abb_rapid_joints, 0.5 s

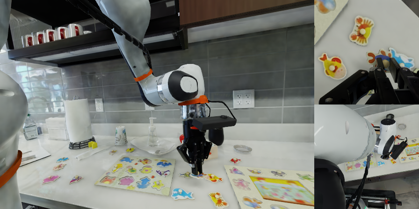R joints 5 11 -32 -140 -3 143 -78, 395 -233 83, -15 -7 -99, -79 61 8, 13. Camera -8 -313 352, 88 46 -11, 46 -89 -7
MoveAbsJ [4.6,10.6,-31.7,-140.3,-2.8,143.5,-77.6], vmax, fine, tool0;
g_MoveTo 12.7;

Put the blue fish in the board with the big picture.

MoveAbsJ [-4.9,20.5,-30.5,-127.3,1.8,137.9,-94.4], vmax, fine, tool0;
g_MoveTo 0.3;
